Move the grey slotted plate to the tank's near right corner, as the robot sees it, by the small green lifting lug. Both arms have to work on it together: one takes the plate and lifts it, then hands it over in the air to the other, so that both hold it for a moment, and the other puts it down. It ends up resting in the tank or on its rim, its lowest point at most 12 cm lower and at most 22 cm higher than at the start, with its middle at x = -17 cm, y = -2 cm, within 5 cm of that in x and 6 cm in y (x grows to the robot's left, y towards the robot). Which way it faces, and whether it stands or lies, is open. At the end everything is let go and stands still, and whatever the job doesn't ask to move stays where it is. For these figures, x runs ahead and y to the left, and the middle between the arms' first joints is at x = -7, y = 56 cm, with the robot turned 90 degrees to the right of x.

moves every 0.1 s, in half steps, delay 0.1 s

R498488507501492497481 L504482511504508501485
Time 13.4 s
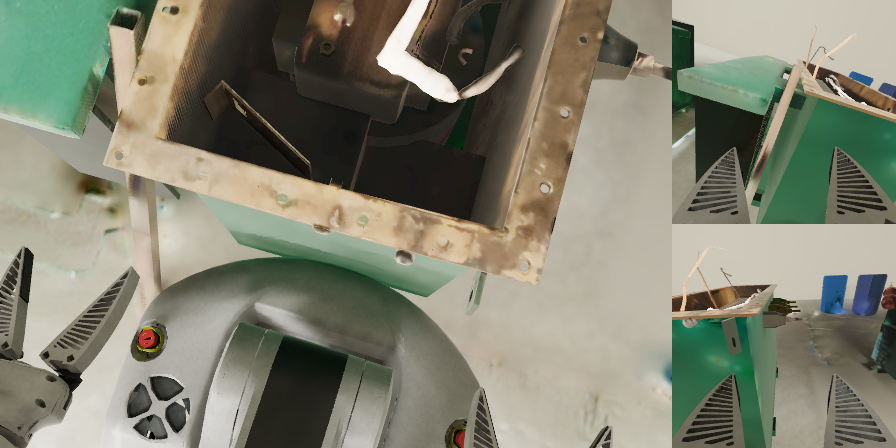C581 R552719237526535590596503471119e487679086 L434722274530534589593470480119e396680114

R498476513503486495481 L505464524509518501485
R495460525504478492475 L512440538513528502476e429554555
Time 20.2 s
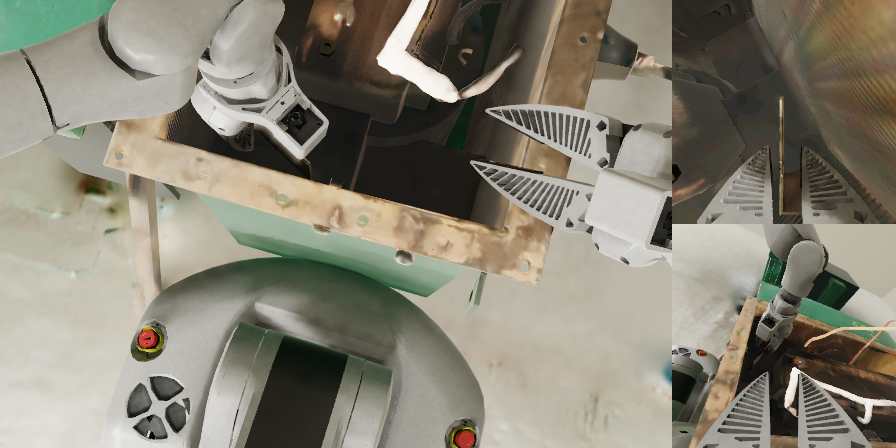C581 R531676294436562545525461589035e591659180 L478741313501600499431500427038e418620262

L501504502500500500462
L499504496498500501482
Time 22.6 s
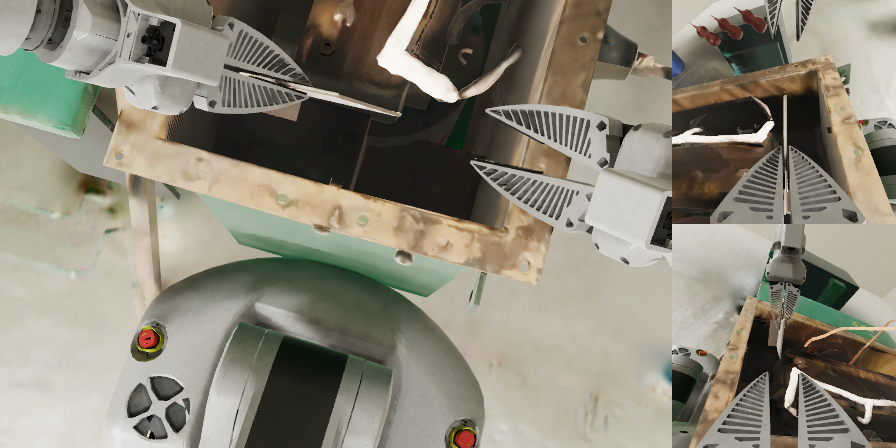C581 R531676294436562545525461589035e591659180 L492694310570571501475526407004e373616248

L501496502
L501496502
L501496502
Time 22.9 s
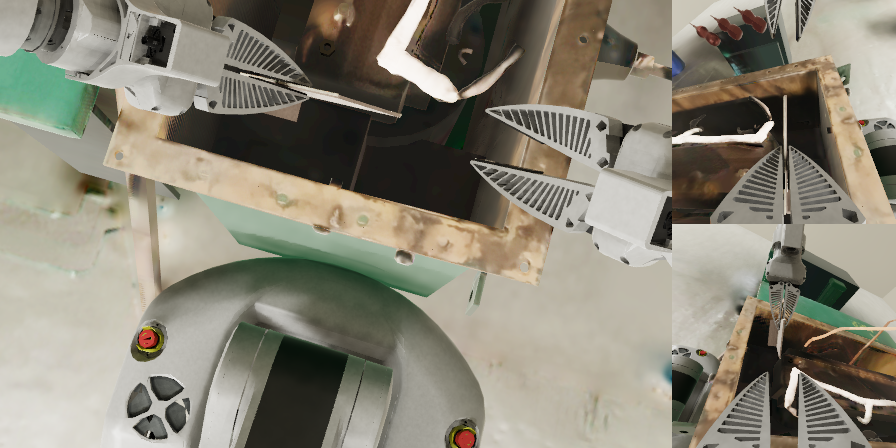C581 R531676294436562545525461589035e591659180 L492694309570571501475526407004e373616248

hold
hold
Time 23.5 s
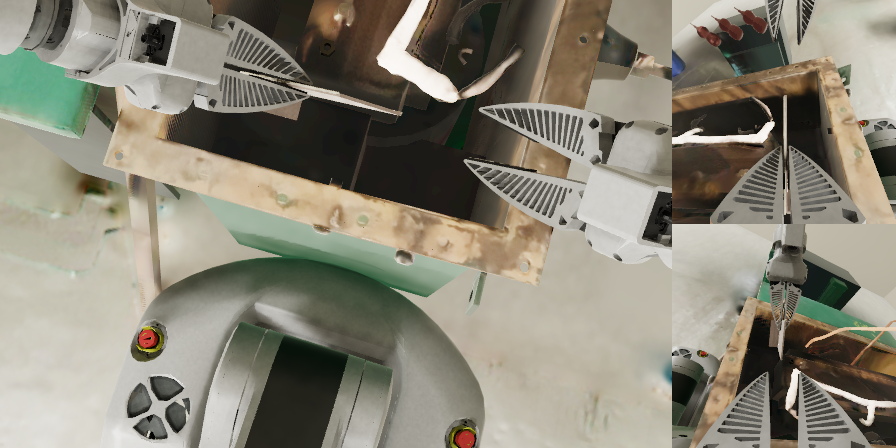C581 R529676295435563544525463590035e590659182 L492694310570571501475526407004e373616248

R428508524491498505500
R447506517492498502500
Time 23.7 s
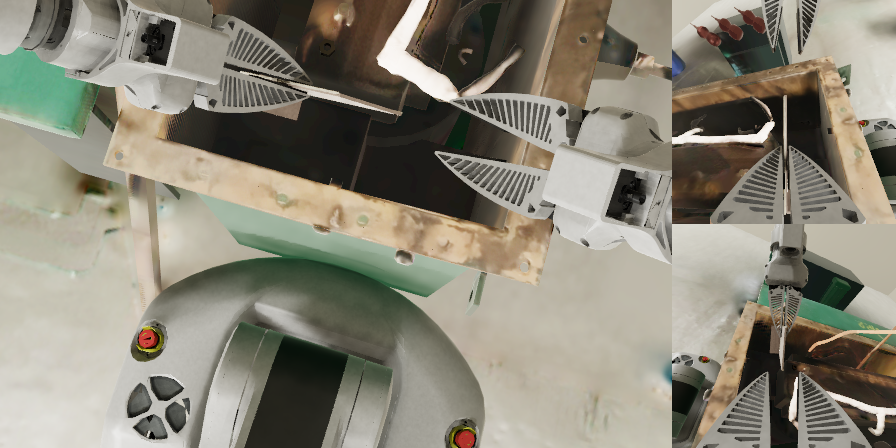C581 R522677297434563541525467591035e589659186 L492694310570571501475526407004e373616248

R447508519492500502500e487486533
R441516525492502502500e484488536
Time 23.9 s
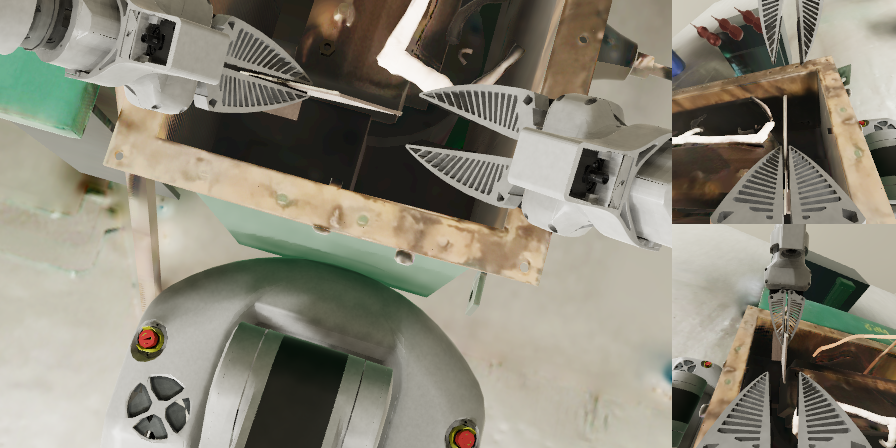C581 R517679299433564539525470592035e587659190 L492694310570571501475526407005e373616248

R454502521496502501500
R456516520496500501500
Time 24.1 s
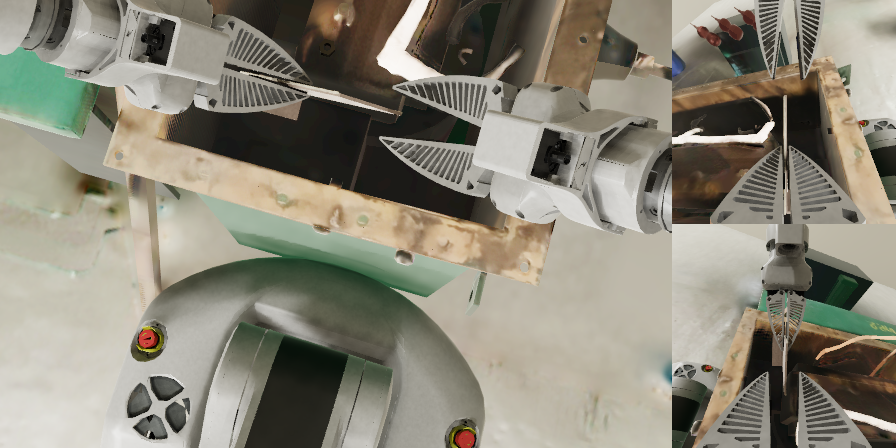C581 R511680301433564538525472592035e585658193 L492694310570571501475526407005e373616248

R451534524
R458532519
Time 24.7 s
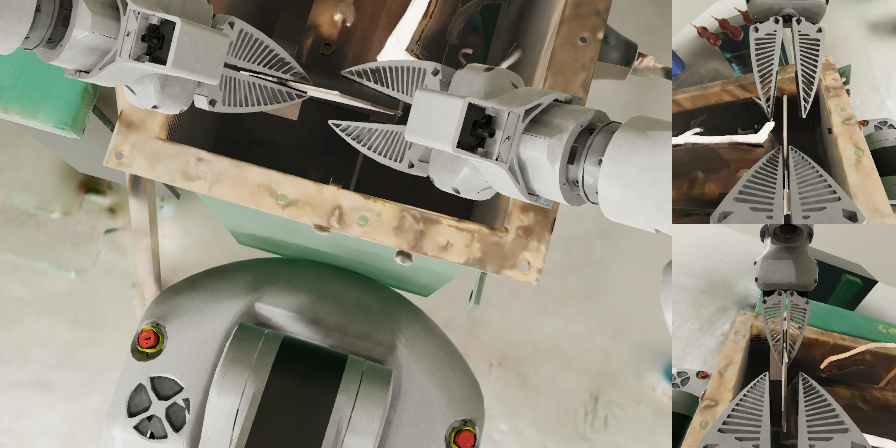C581 R501687306433564537525473593026e581661199 L492694310570571501475526407005e373616248

R503492503501502502484
R500496500501500502495 L499502504
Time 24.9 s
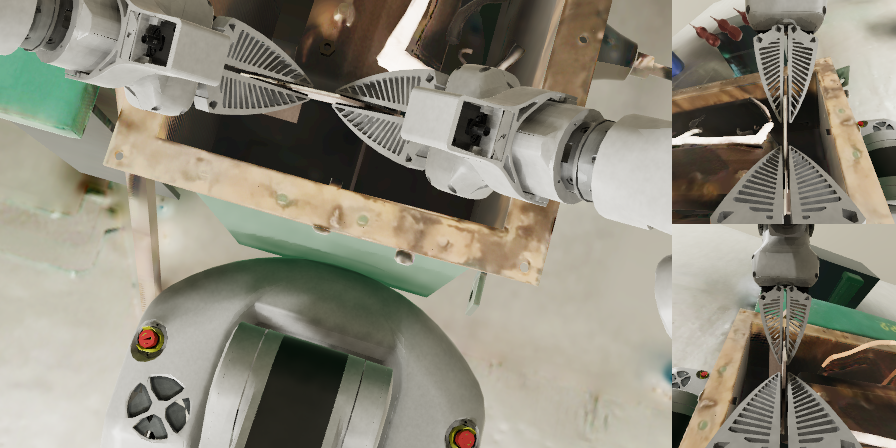C581 R501688306433565537525473593005e581660199 L492694309571571500474525407005e373616248

R500498500500500500495 L497502505
R497498499500500500495 L497502505
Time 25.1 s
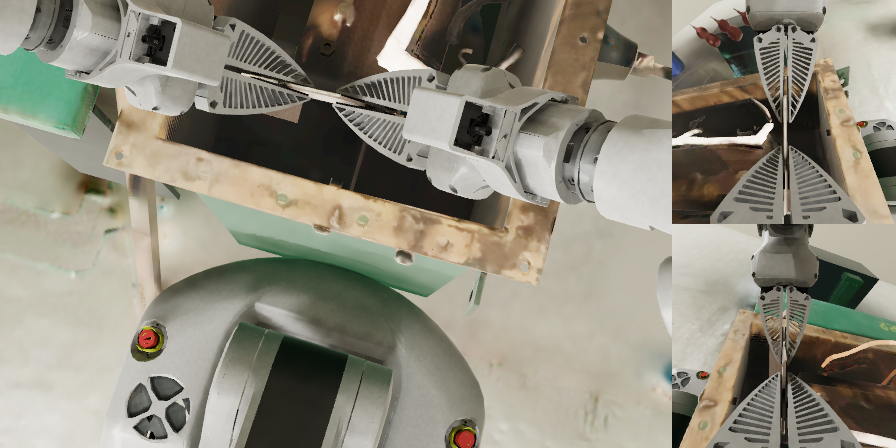C581 R501688306433564537526474593005e581660199 L492693309571571500474526407004e373616248

L497504505
L497504505
L497502505
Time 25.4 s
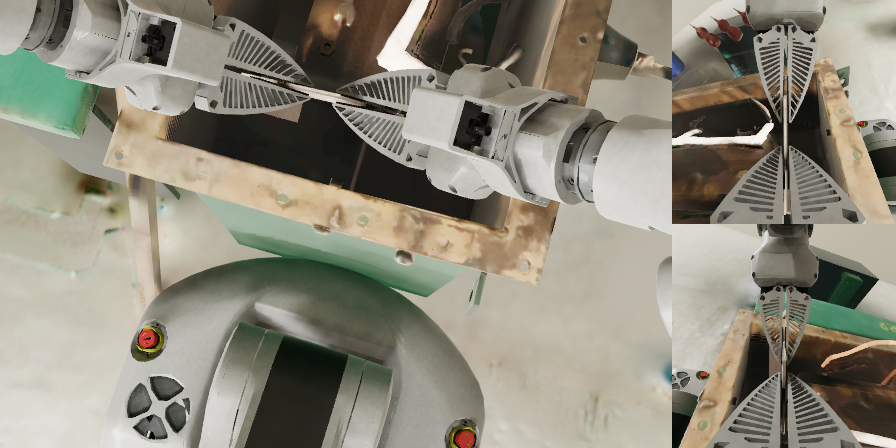C581 R501688306433564537526473593005e581660199 L492693309571571500474526407004e373616248

L497502505
L497502505
L497502505
L497502505502500499518
L499502504502500499518
L499502503500500500515
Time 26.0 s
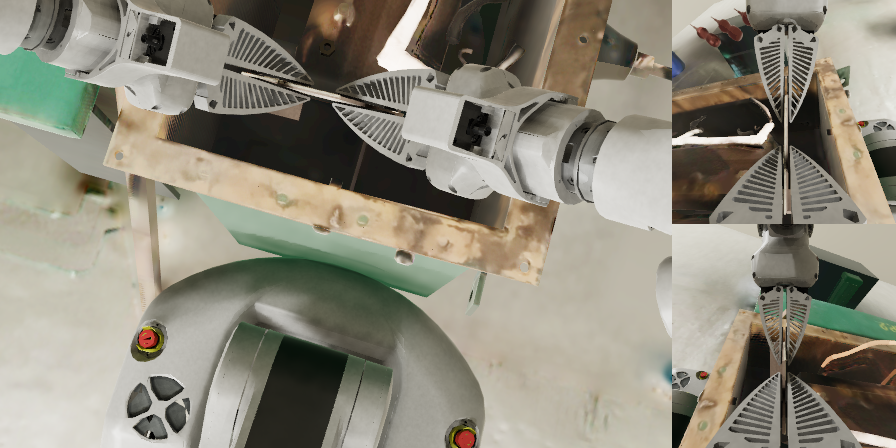C581 R501688306433564537526473593005e581660199 L492693310571571501475526407013e373616248

L499504496
L501502496
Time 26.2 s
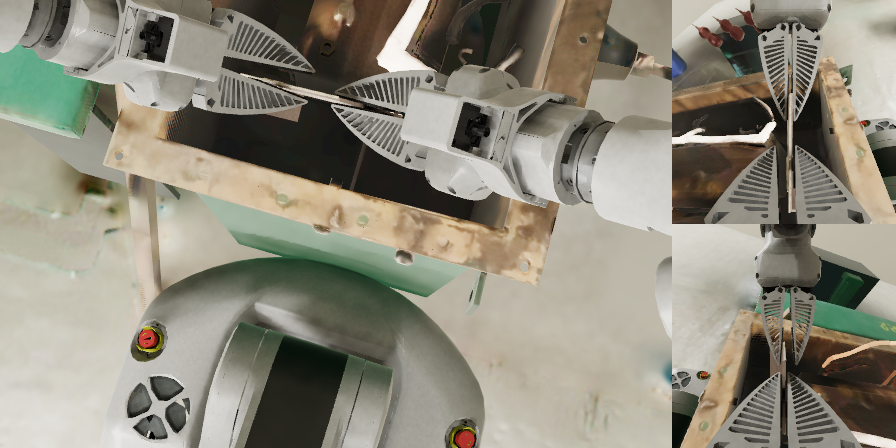C581 R501688306433564537525474593005e581660199 L492693310571571501475526407020e373616248

L501502496
hold
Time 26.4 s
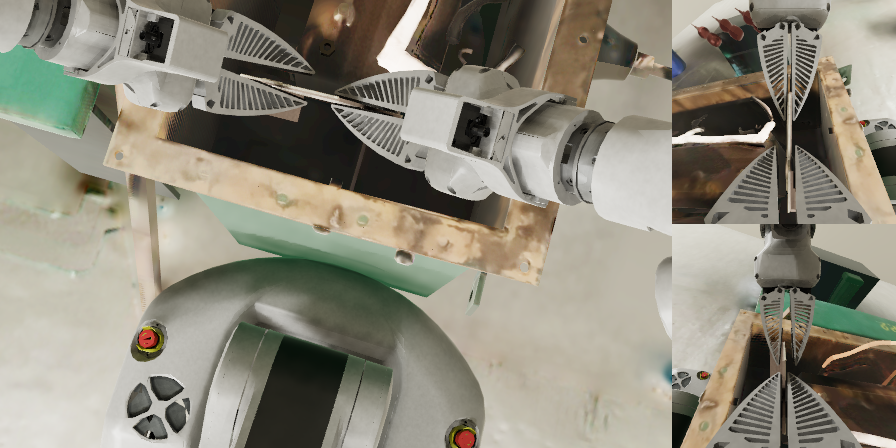C581 R501688306433564537525474593005e581660199 L492694310571571501475526407020e373616248

R512502498498502494496 L480480498500500500528
R522506497494504487496 L460456498500500500528
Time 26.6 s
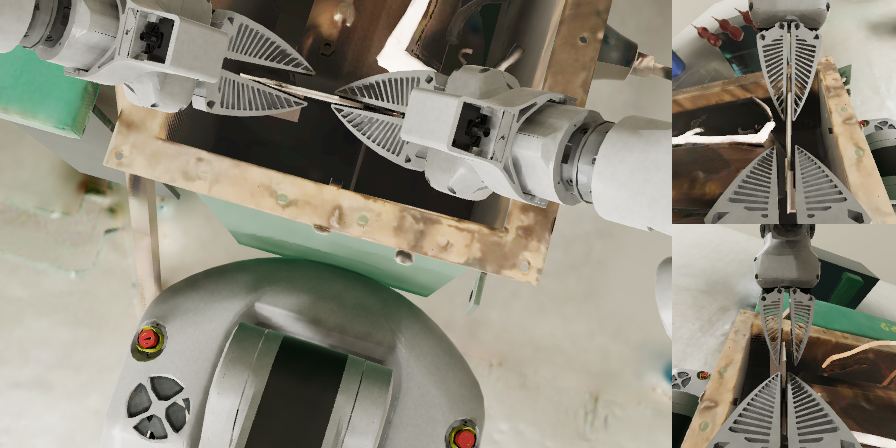C581 R501688306433565537526474593005e581660199 L491693310571571500475526407027e373616247

R524510497493502485496 L457450503502498499515
R524508497495502483496 L456448505
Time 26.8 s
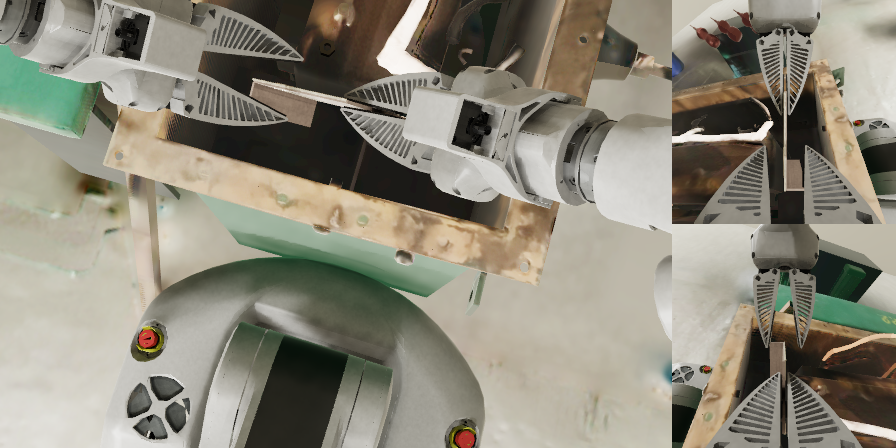C581 R503689305437569536525475593005e581658200 L487690309571571500474525407046e371615245

R532512496493504479496 L449446505
R534510496493506477496 L445440506
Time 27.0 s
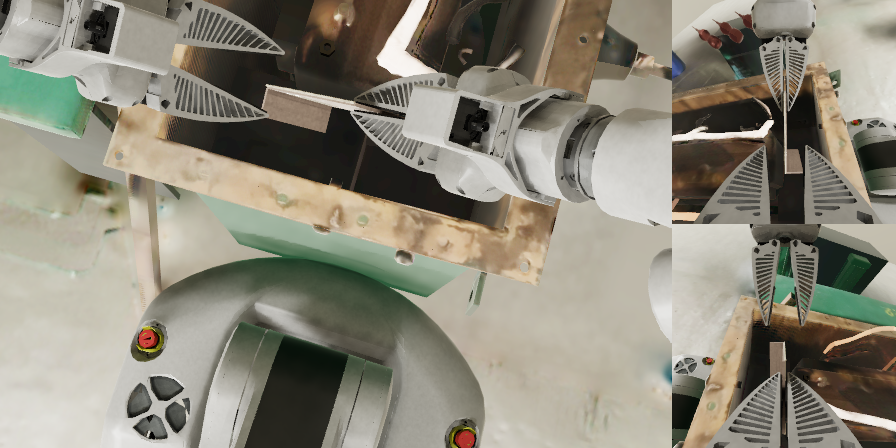C581 R506690305442573535525476594005e581656201 L483685308571571500474525407047e368614243

R522504497495504483496e500458508 L461456508
R530508495493504477496e497446511 L463456507
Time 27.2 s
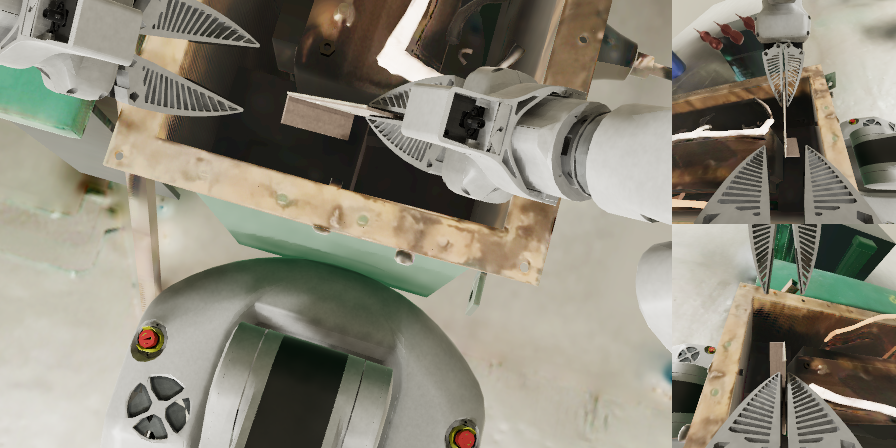C581 R509692304448578533525477594005e581652202 L478680308571571500474526407047e366614240

R549508497491506469496 L456450505
R558512497487508464496 L469462508
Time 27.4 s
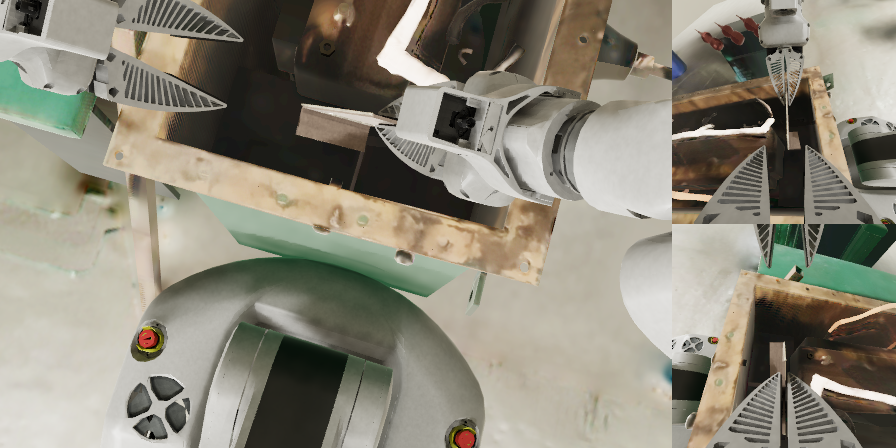C581 R513694303455584531524478595005e580647204 L474677308571571500474525407047e364613239

R553520494487508464496 L488484508
R547532496485506465496e470440530 L495496504
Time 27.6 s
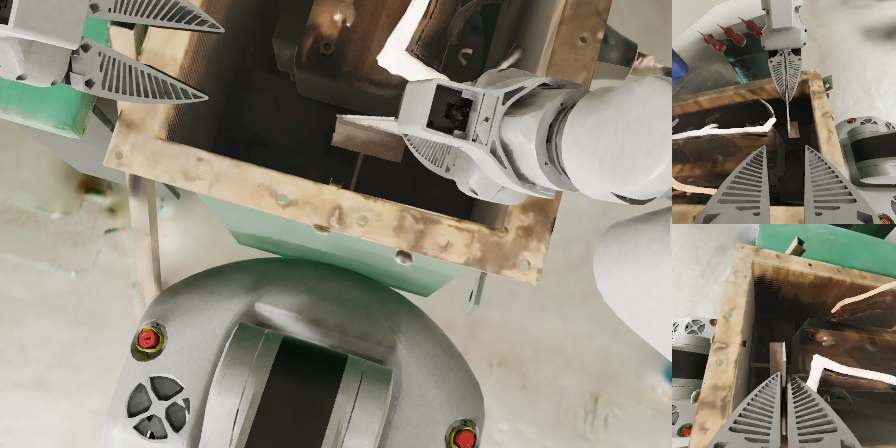C581 R519697302467590527524480595005e578643206 L472674309571571500474526407047e363613238

R545544497483506465496e461442535 L497496503
R533544504485506473496 L497496503
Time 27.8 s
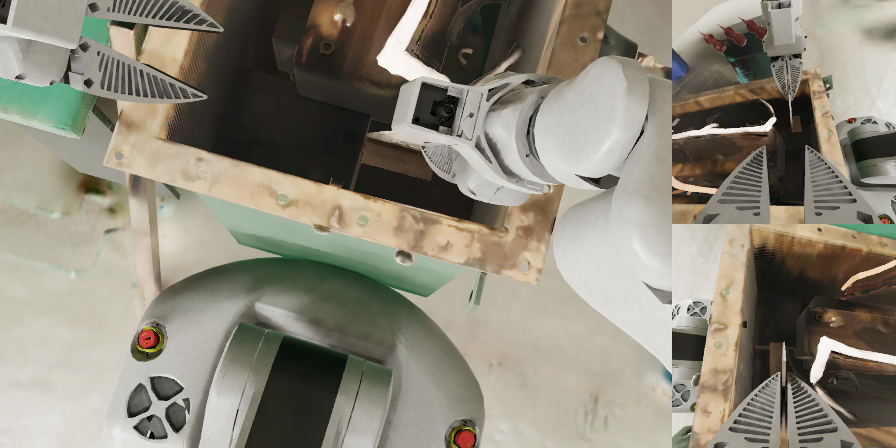C581 R523703300479595521524484596005e575638210 L472674309571571500475526407047e363613237

R521554506485504479496 L499496503
R517568501484504482496
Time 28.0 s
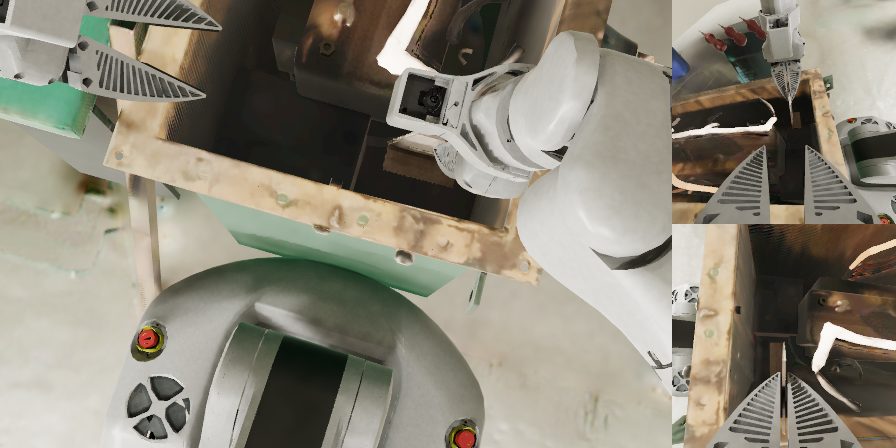C581 R527707301487598517525487596005e571635213 L472673309571571501475526407047e363613237

R511574501485502486496e458500532 Le506486498
R504578501486502490496e460504527 Le506484498
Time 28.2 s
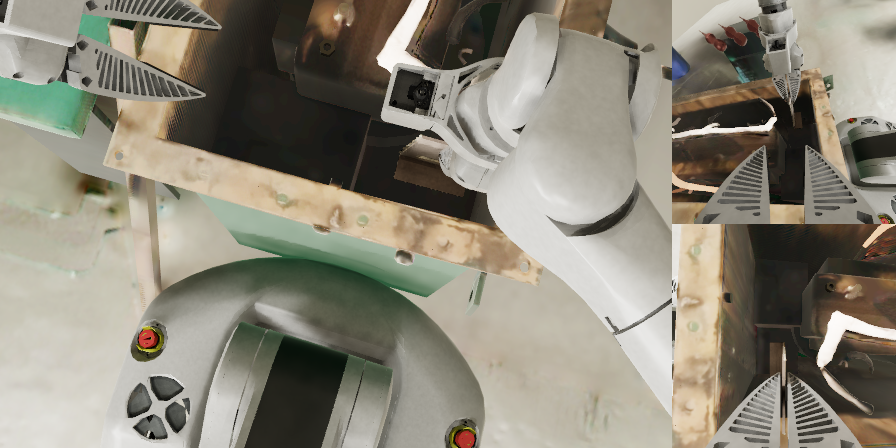C581 R528715300493599511526491596005e567636217 L471674309570571501475525407047e363612237

R502566508491500492496 L505486503
R499546504494500495496
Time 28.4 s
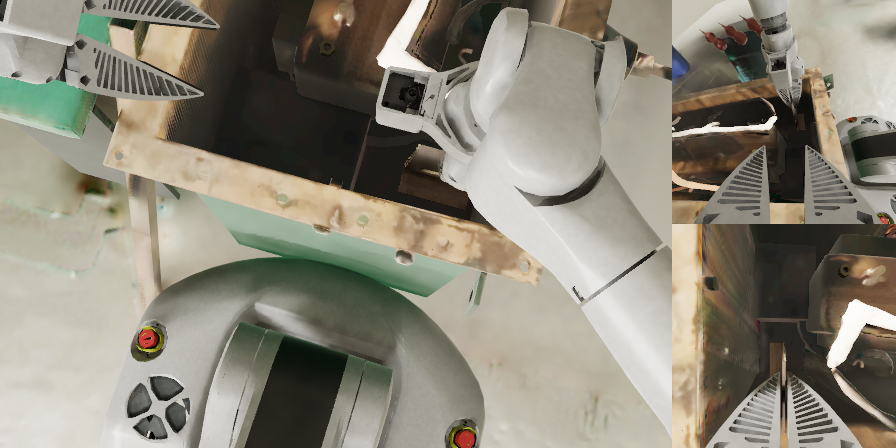C581 R529722300496600507526495596005e563636219 L471673309571571501475526407047e364611237

R502556499492500496496 L499506498
R505568503494500495496e475516514 L499504498
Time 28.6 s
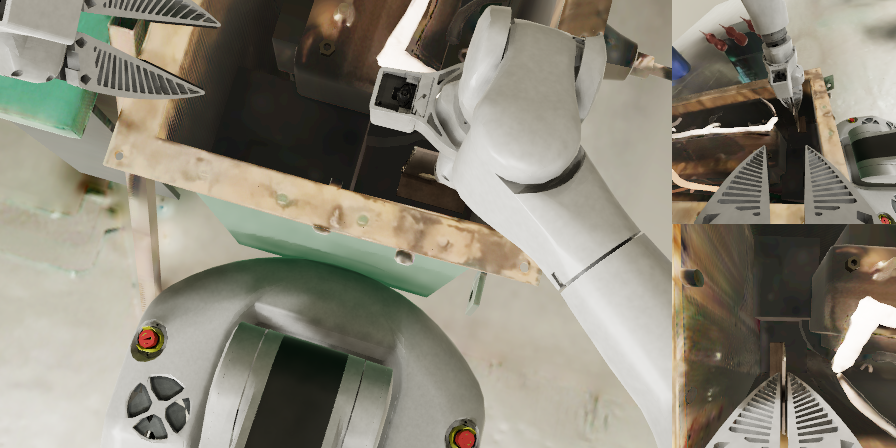C581 R529726301497600504527496596005e561639221 L472673309571571501475526407047e364611237

R503578497492500496496e475518514
R501548504
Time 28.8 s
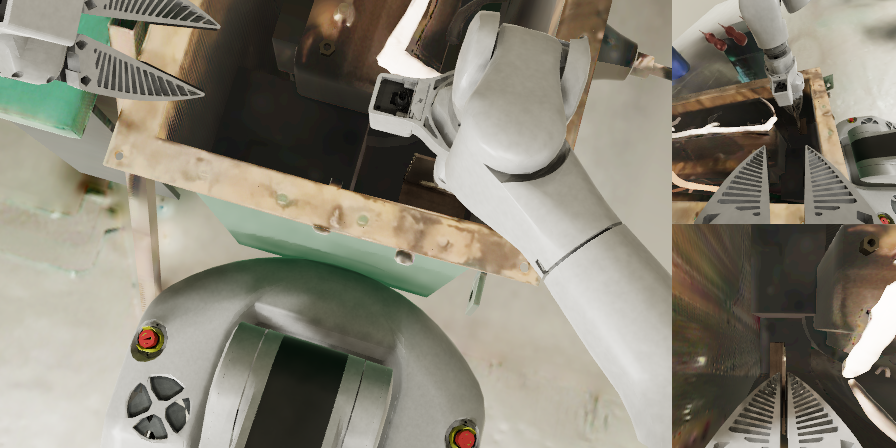C581 R529734300499600502527499596005e558640222 L471673309571571501475526407047e364611237

R499542504 Le506486500
R502544499 Le508484500
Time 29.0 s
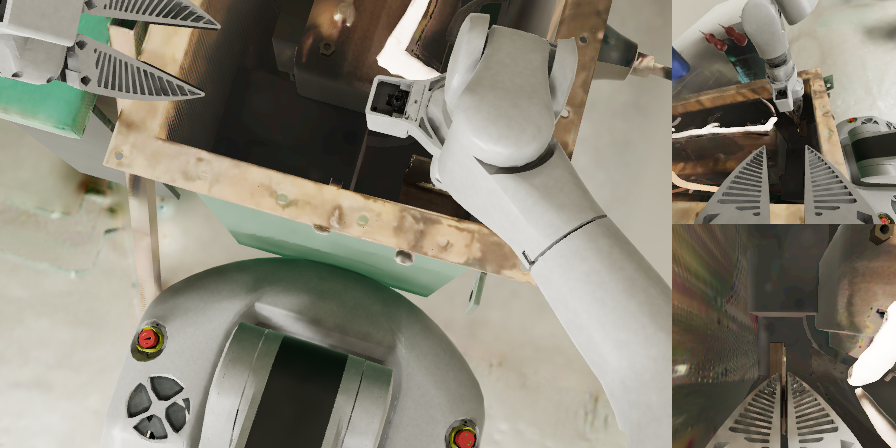C581 R529738301499600501527499596005e557642223 L471674309571571501475526407047e364610237

R503544497 L503488503
R503536497e494502502
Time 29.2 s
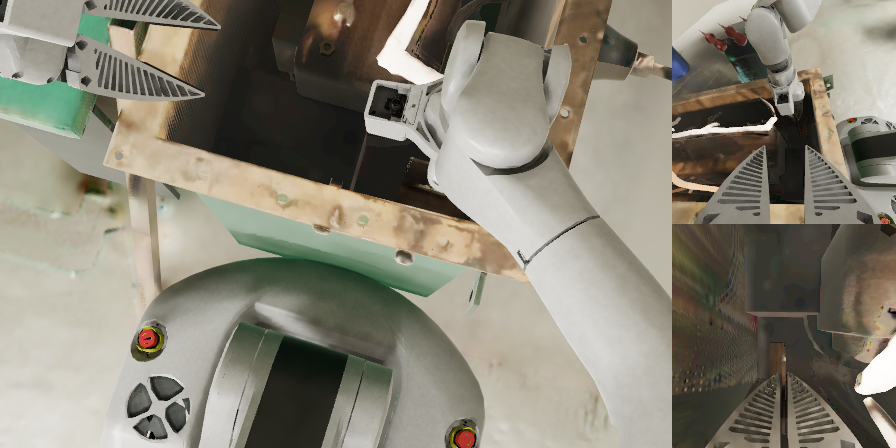C581 R529742301499600501527499596005e556644223 L472673309571571501475526407047e364609237

R504530499e493496504 L498506501
R502514506 L498506501
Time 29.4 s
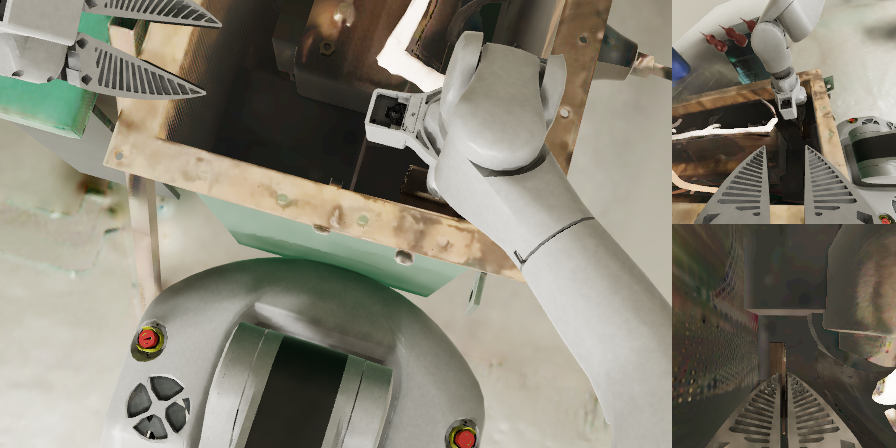C581 R529746300499600500527500596005e556645223 L472673309571571501475527407047e364609237

R502512506
R503516501
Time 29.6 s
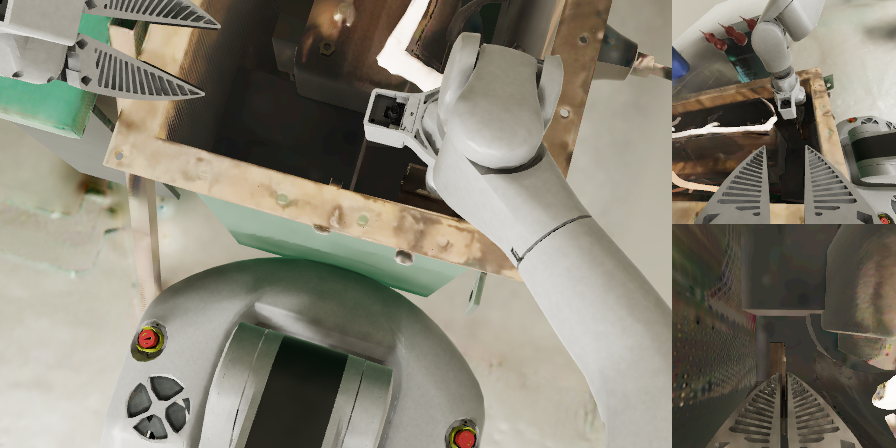C581 R529746301499600501527499596005e556644223 L472673309571571501475526407047e364609237

R502518499 Le506486498
R504516499 Le508484498
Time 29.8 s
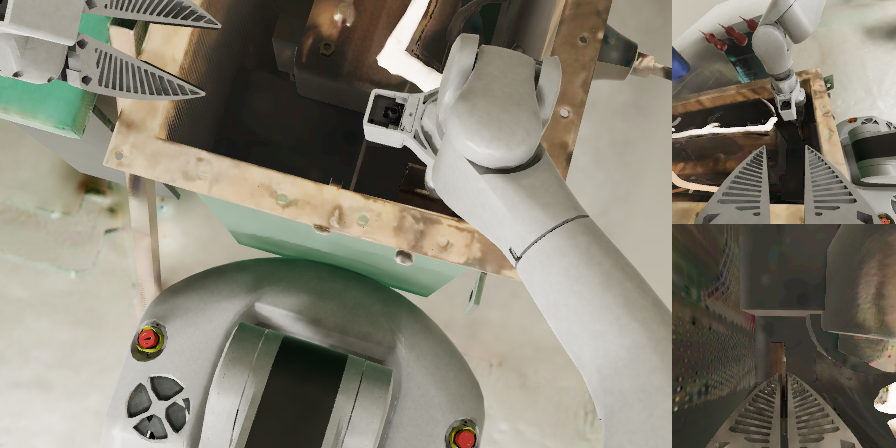C581 R529748301499600501527499596005e555645224 L472674309571571501475526407047e365608236

R504516499 L501490502
R504514499e494492502
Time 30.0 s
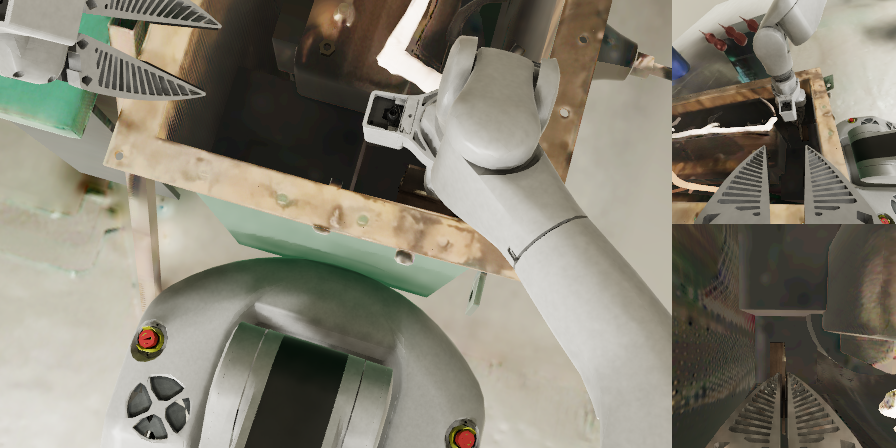C581 R529749301499600501527499596005e555646224 L472673309571571501475526407047e365607236

R504510499e497490503 L497506499
R502496508 L499506498
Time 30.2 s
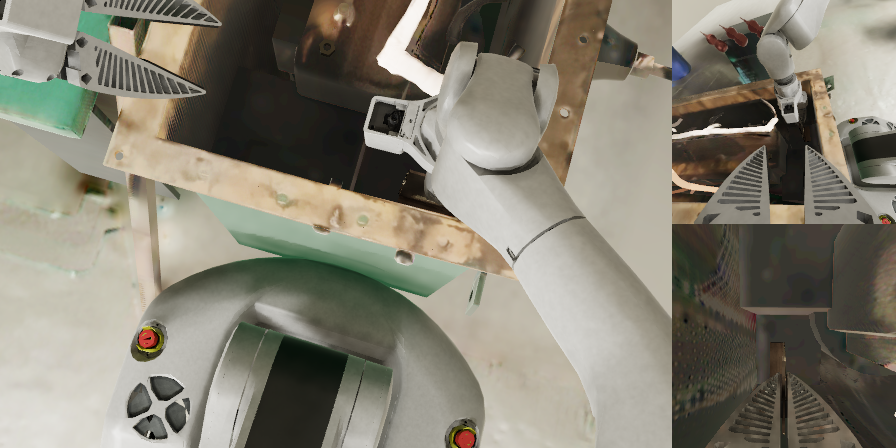C581 R529751300499600500527500596005e555645224 L472673310571570501475527407047e365607236

R504498505
R503500503
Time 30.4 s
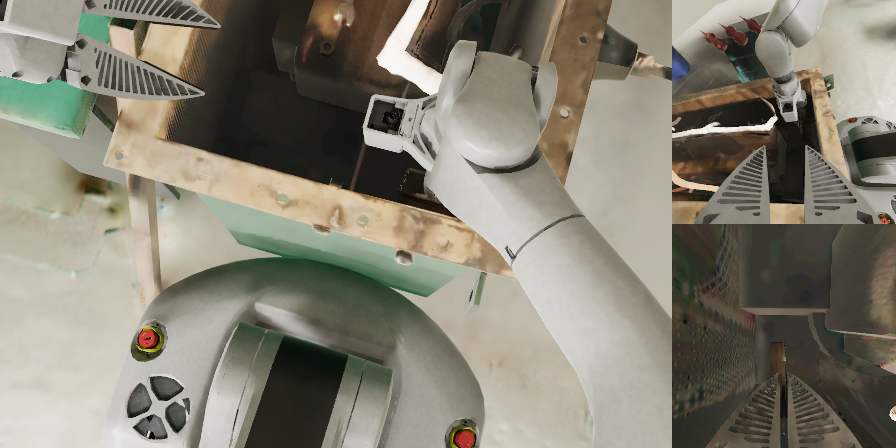C581 R529750300499600500527500596005e555645224 L472673309571571501475526407047e365607236

R503500503
hold
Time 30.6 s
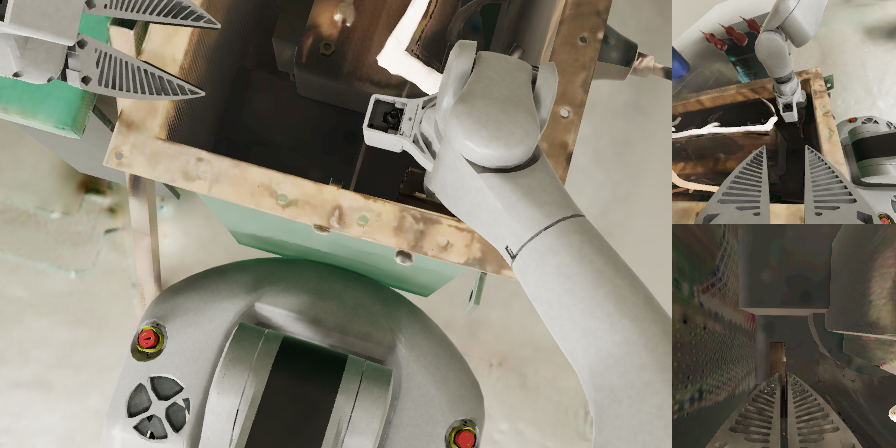C581 R529750300499600501527500596005e555645224 L472673309571571501475526407047e365607236

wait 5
R500504500
R500506500
R499508498
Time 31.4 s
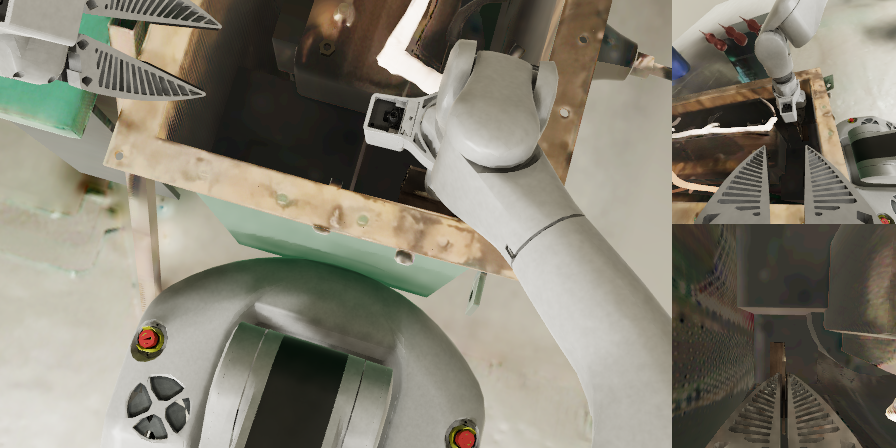C581 R529750301500600501527499596005e555645224 L472673309571571501475526407047e365607236

R499512498
R499512498
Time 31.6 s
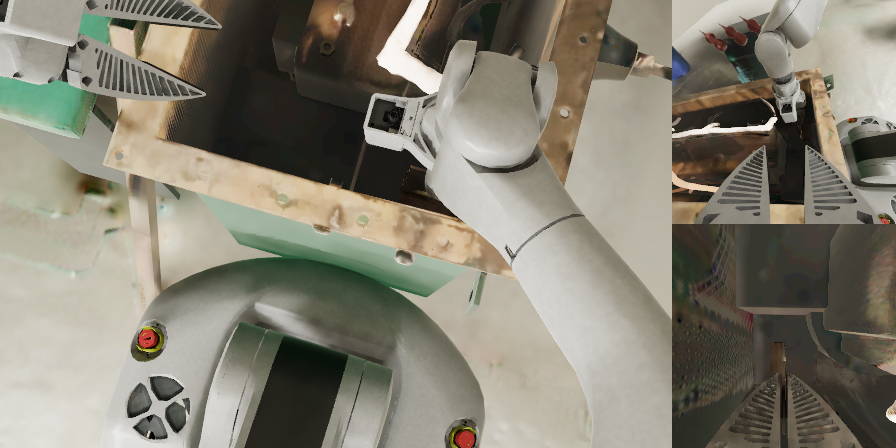C581 R529751301500600501527499596005e555645224 L472673309571571501475526407047e365607236

R499510496
R499510496
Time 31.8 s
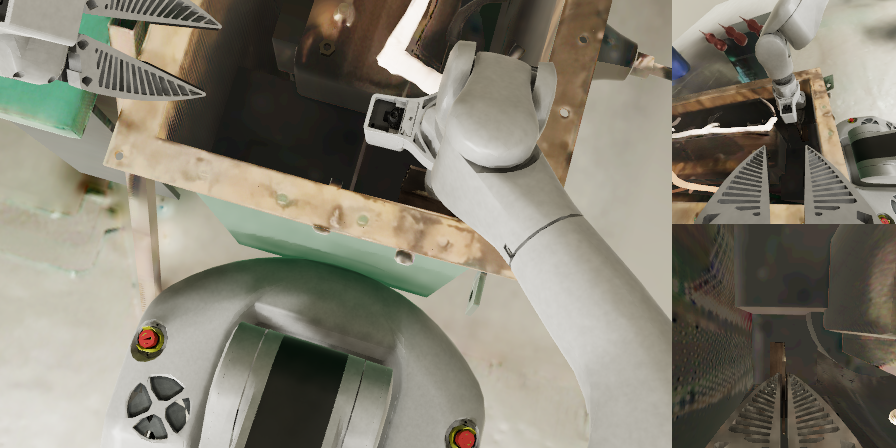C581 R529751301500600501527499596005e554646224 L472673309571571501475526407047e365607236

R499510496
R499510496e496492501
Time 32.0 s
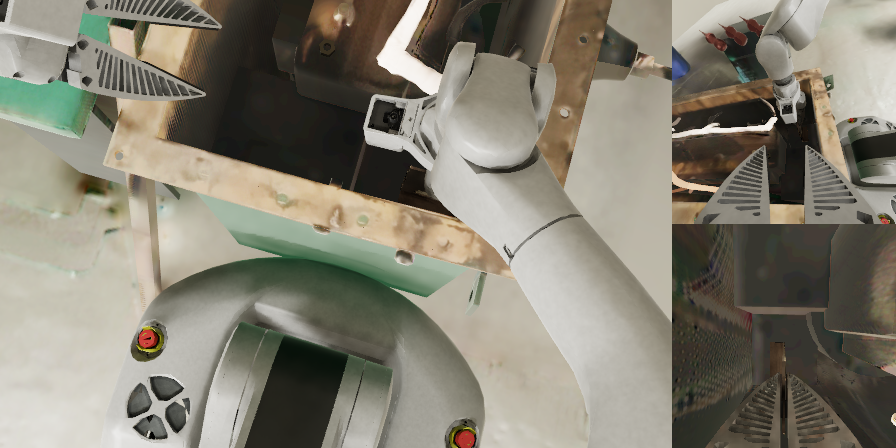C581 R529752301500600501527499596005e554646224 L472673309571571501475526407047e365607236

R499510496e495492504
R500500500
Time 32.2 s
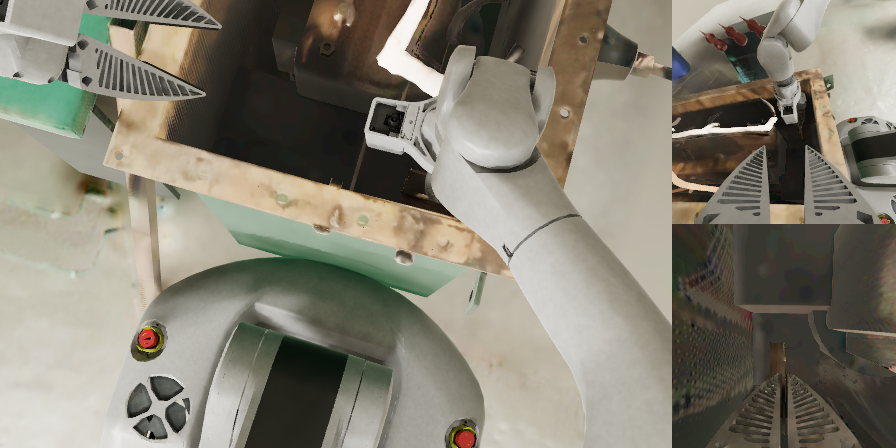C581 R530753301500600501527499596005e554645224 L472673309571571501475526407047e365607236

hold
hold
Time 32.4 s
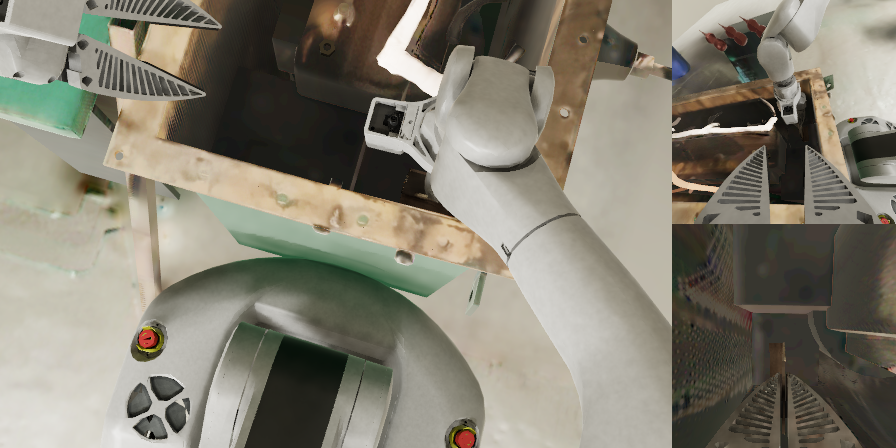C581 R530753301500600501526499596005e554645224 L472673309571571501475526407047e365607236

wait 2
R497500499500500500514
R498500501500500500506
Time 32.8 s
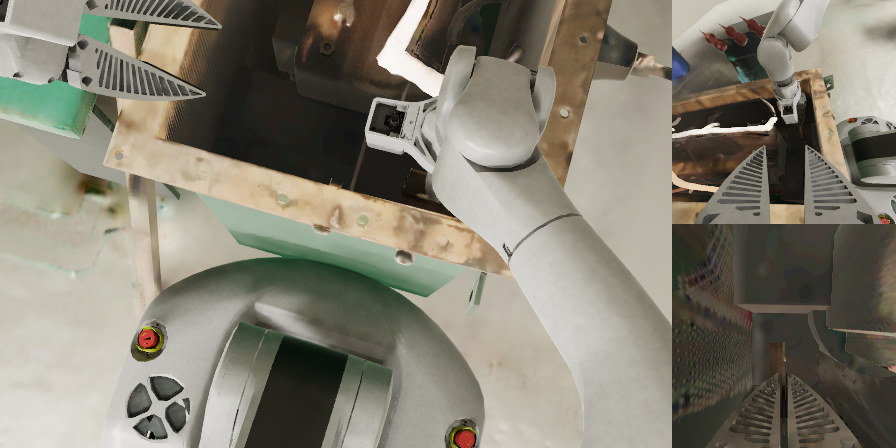C581 R530753301500600501526499596006e554645224 L472673309571571501475526407047e365607236

R500500500500500500505
hold
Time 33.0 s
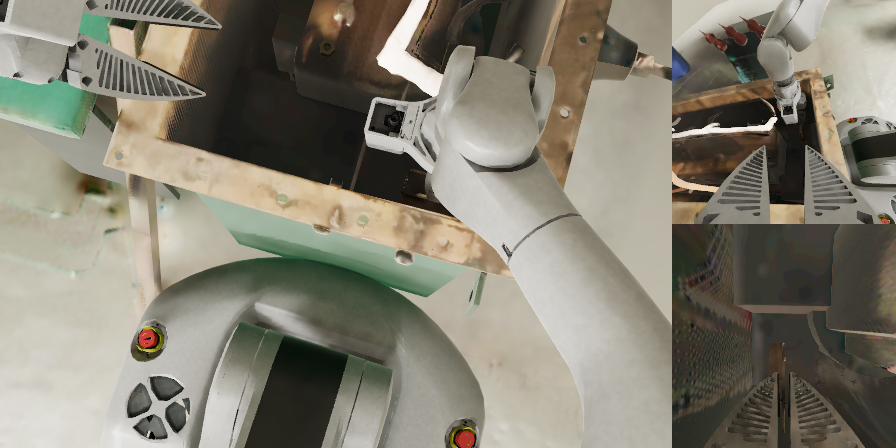C581 R530753301500600501526499596012e554645224 L472673309571571501475526407047e365607236

hold
hold
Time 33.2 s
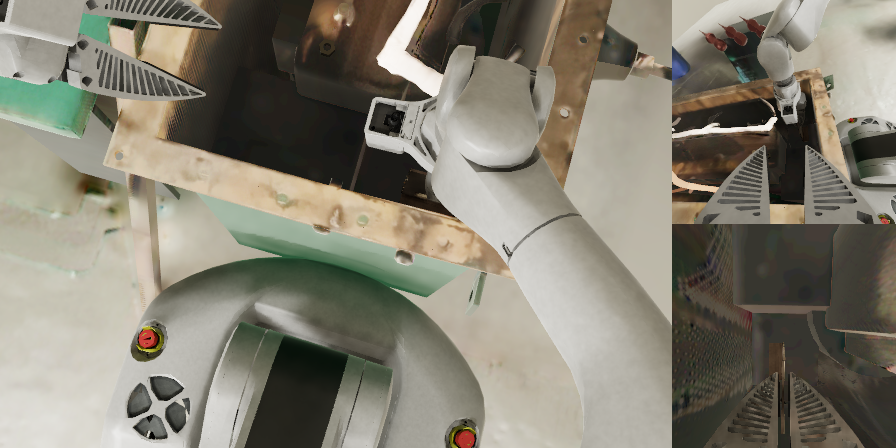C581 R530753301500600501526499596012e554644224 L472673309571571501475526407047e365607236

R499478498500500500513
R499456498500500500513
R503420501500502500518
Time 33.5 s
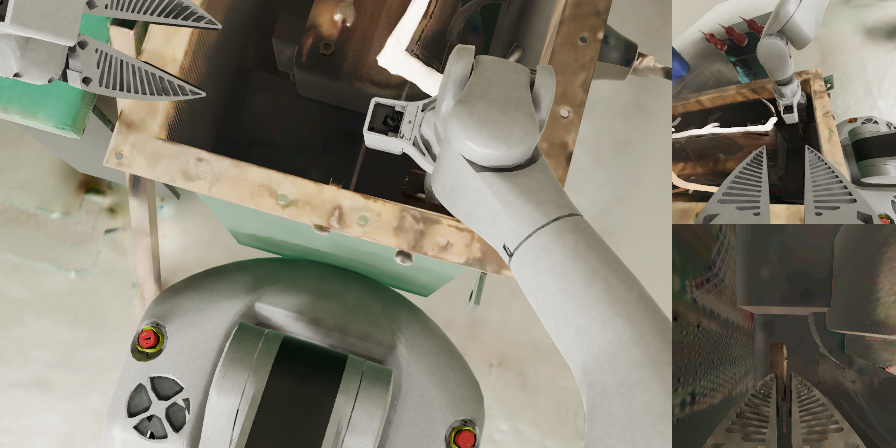C581 R529751300499600501526499597019e555643224 L472673309571571501475526407047e365607236

R501396504500502500512
R502384506504500499516
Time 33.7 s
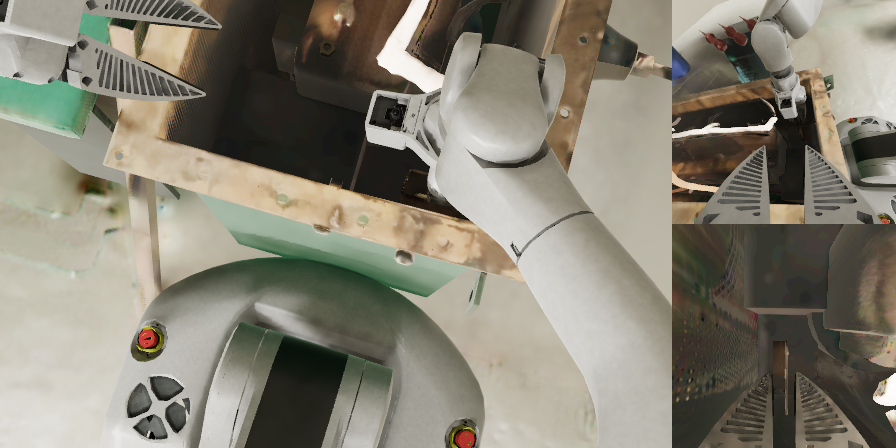C581 R529743300499600500526500596030e555638223 L472673309571571501475526407047e365607236

R502382506508500498511
R501382504511500496511
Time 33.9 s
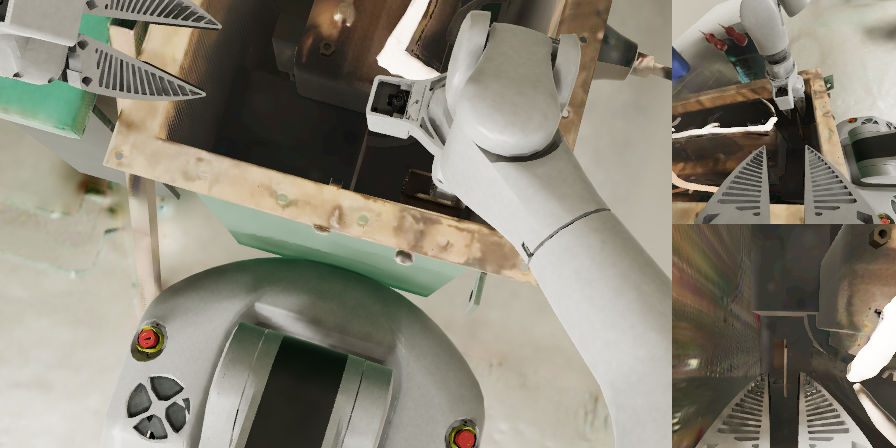C581 R529732300500600501526499597039e556632222 L472673309571571501475526407047e365607236

R501382502515502495507
R500382500521502493500
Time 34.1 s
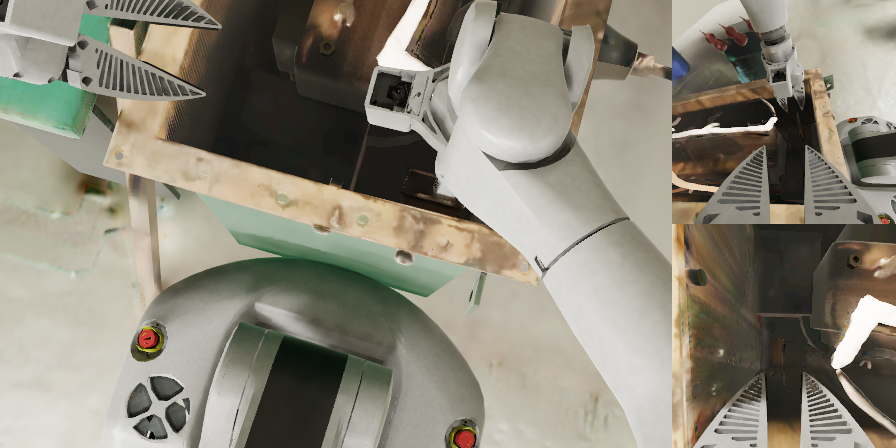C581 R529721300501600505526495596045e558624220 L472673309571571501475526407047e365607236

R502380499525500492500
R504398499523500493500
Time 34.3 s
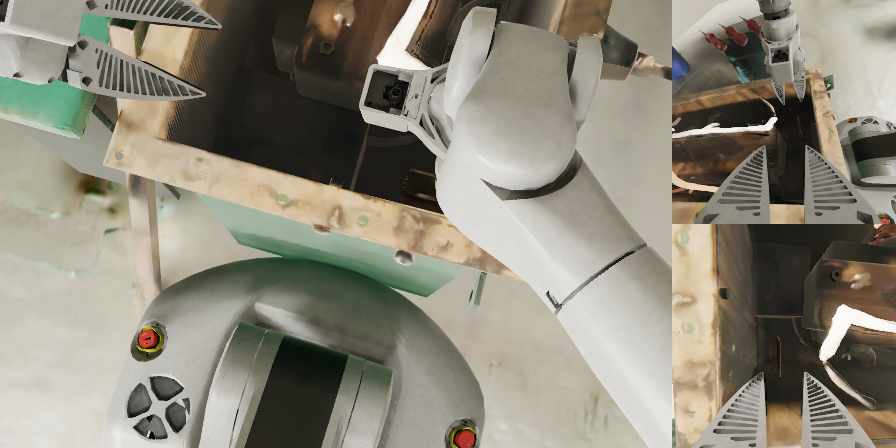C581 R529710300503599512526487596047e560617216 L472673309571571501475526407047e365607236

R504416499519502494500
R502454499510502497500
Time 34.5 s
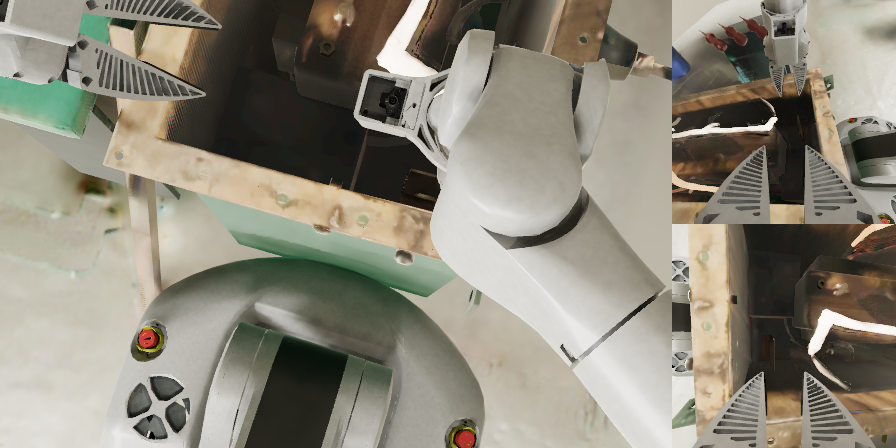C581 R529701299505598519526480595047e562611212 L472673309571571501475526407047e365607236

R501480502
R501496502
